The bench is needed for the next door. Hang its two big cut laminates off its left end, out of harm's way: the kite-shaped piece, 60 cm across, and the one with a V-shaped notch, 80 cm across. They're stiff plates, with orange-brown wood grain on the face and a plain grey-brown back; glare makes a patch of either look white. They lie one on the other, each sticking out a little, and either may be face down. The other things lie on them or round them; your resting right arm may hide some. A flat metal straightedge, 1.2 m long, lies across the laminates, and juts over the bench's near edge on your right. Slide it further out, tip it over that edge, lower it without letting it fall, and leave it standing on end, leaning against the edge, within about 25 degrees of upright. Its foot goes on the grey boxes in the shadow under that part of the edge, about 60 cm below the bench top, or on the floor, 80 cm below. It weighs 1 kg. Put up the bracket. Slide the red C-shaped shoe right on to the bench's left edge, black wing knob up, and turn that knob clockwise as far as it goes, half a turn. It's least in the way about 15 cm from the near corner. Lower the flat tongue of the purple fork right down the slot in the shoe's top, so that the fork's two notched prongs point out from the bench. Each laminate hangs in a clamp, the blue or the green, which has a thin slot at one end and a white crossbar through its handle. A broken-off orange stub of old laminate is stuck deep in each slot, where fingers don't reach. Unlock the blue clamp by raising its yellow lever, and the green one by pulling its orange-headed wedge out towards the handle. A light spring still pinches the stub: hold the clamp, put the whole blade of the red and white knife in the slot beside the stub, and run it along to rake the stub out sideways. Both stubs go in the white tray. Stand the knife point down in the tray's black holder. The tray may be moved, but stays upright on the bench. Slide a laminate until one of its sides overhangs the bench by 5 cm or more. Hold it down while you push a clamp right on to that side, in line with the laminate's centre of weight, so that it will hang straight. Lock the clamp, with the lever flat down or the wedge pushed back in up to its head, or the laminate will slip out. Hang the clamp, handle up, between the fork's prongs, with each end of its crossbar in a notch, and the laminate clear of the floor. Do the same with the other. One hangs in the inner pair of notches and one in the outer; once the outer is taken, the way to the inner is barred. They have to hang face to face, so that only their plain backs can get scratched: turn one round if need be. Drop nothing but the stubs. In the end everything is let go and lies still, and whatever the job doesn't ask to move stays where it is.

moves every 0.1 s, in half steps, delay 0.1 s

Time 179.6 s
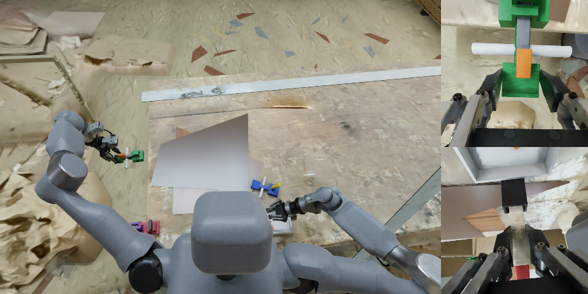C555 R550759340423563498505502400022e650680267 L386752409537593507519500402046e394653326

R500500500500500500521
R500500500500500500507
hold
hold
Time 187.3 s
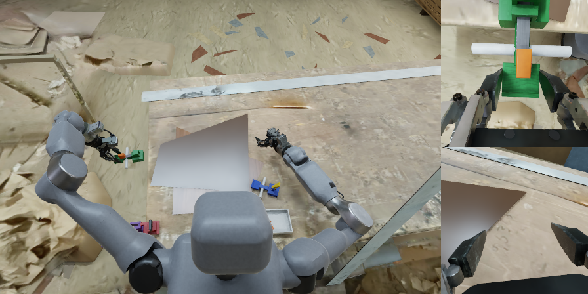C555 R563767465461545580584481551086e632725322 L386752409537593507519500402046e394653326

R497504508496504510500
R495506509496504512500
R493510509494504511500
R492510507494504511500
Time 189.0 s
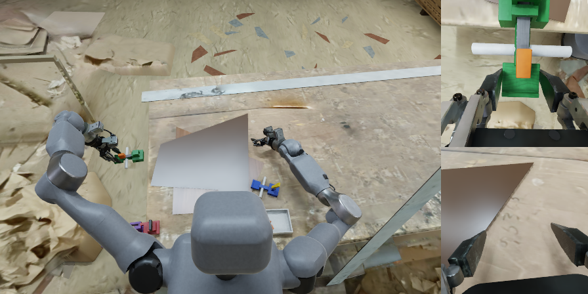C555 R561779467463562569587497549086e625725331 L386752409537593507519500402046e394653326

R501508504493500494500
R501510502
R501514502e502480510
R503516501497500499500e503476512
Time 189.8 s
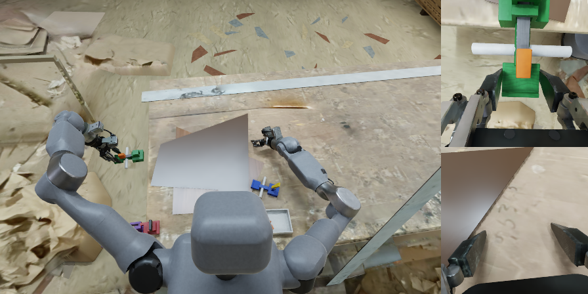C555 R561783468465566567587497549086e624720335 L386752409537593507519500402046e394653326

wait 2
R500502500
hold
Re501490504
Re501490504
R504500500
R505498502
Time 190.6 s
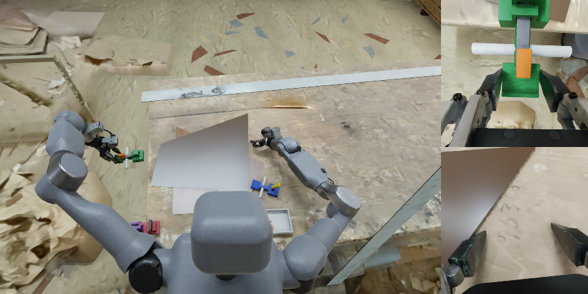C555 R561784468465566566587497549086e624719335 L386752409537593507519500402046e394653326

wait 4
R503502501
R502504499
hold
Re501492504
Re501490504
hold
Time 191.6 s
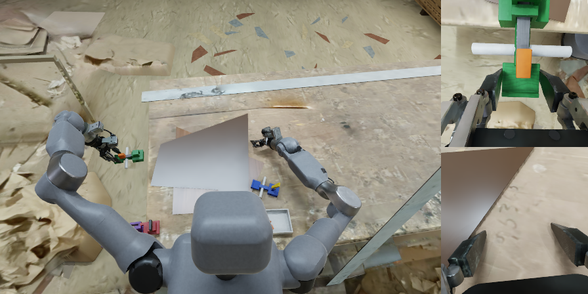C555 R561784468465566567587497549086e624718336 L386752409537593507519500402046e394653326

hold
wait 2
R502500499
R502496499
R492498501
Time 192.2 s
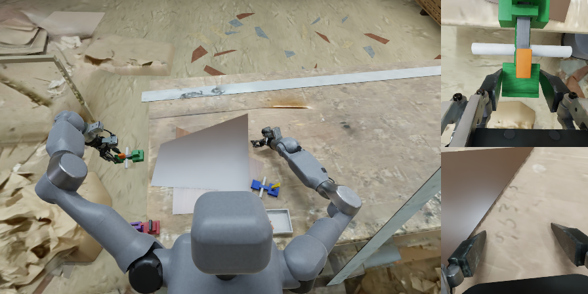C555 R561784468465566567587497549086e624717336 L386752409537593507519500402046e394653326

R482498503
R473498502e493482516
R475498501e494478517
R478498504
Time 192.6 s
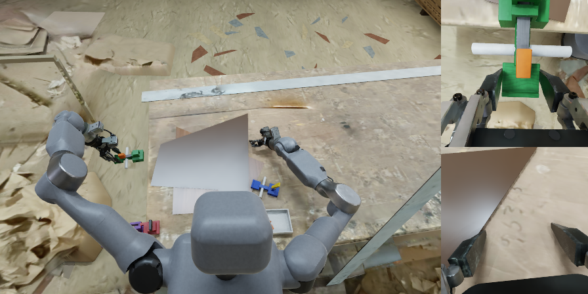C555 R558784468465566567588497548086e624716337 L386752409537593507519500402046e394653326

R477498503
R473498502
R473500502
R468498502e488484518
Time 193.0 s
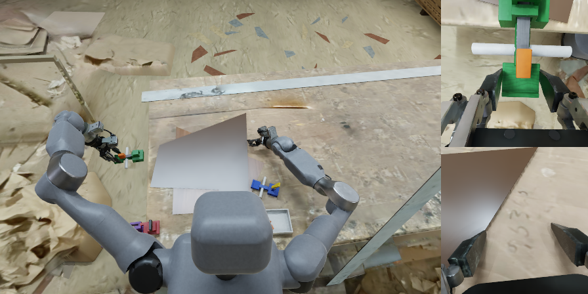C555 R555784469465566567587497548086e622715339 L386752409537593507519500402046e394653326

R468498502e488480520
R469498504
R467498503
R467500503
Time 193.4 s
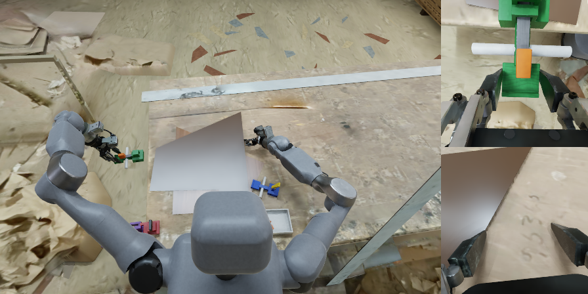C555 R549784470465566567588497548086e620713342 L386752409537593507519500402046e394653326

R468500502
R468500502e484486519
R467498503e484482519
R469498504
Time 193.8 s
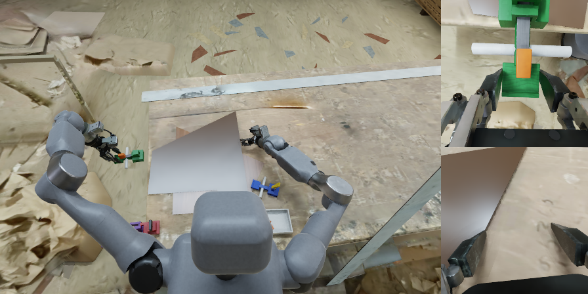C555 R544784470465566567588497548086e618712344 L386752409537593507519500402046e394653326

R469498504
R477500503
R479500502
R481500501e488484513
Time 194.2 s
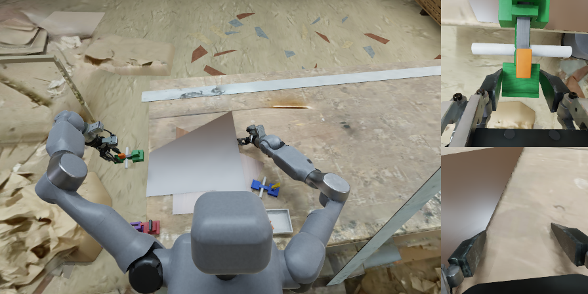C555 R541784471465566567587497548086e615711347 L386752409537593507519500402046e394653326

R478498500e489480515
R479498502
R479498502
R477498503
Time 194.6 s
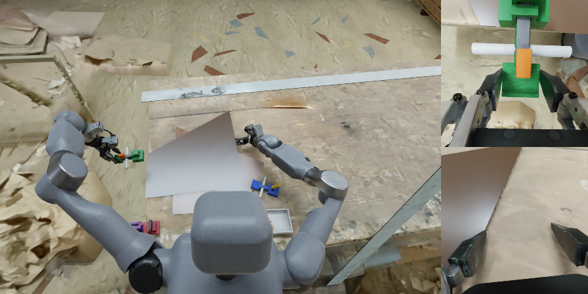C555 R538784471465566567587497548086e614709348 L386752409537593507519500402046e394653326

R481500501
R487500501
R494498500e496488506
R496498500e496488506
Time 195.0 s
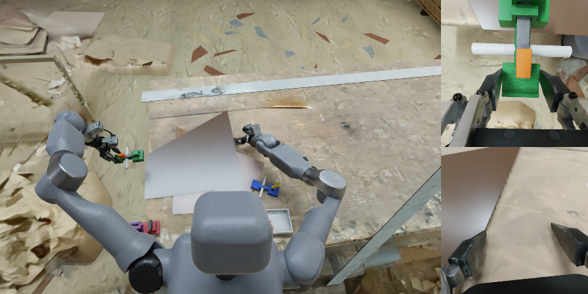C555 R536784471465566567588497548086e613709349 L386752409537593507519500402046e394653326

R496498500
R494498500
R494498500
R496498500
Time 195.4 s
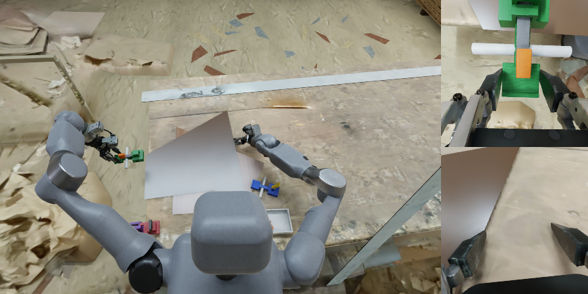C555 R536784471465566567587497549086e613708349 L386752409537593507519500402046e394653326

R496498500
R496498500
R496498500
R496498500
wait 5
R511488489
R523474476
R529478454
R527488438
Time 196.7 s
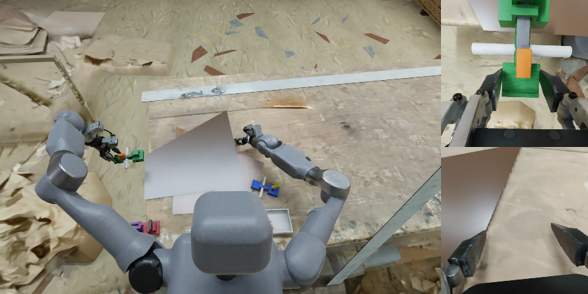C555 R538780467465565567587497549086e617706346 L386752409537593507519500402046e394653326

R513500452
R512504454e528484478
R515502451e531482475
R519504450
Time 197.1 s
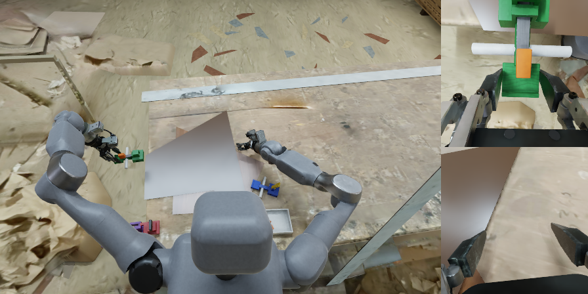C555 R540780456465566567587497549086e624705341 L386752409537593507519500402046e394653326

R512502470
R509504475
R509508475
R511510474
